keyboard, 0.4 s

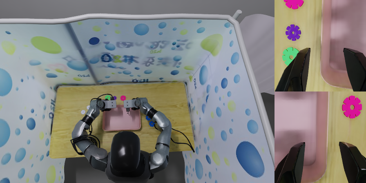R -17 1070 308, -39 91 16, -5 -20 98, 41. L -168 1069 299, 36 91 20, 5 19 -98, 40. Camera 1134, 2 93 36, 100 -2 0

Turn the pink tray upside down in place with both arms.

R> a1 f11 w3 x1 L> f11 w3 x1
